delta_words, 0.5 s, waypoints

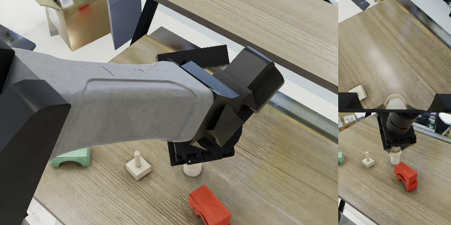R 37 562 395, -12 77 63, 98 -1 20, 36. Camera 621, 0 76 65, 100 0 0

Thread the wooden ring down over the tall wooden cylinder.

R left 2 down 23 near 2 tipnear 1 tipleft 1 close 7
